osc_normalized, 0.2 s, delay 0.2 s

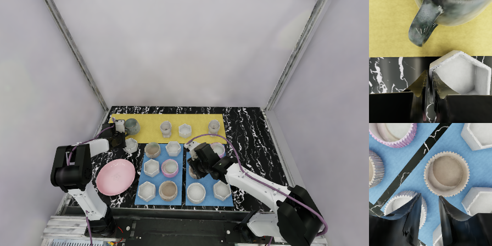R 240 -85 113, 46 42 -78, 68 -73 0, 24. L 434 349 36, 68 1 -73, 1 -100 0, 4. Camera -121 -54 885, 65 4 -76, 4 -100 -2

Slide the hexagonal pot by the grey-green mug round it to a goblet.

[0.000, 0.000, 0.000, 0.000, 0.000, 0.000, 0.43, 0.100, -0.132, -0.014, -0.007, 0.006, 0.073, 1.00]
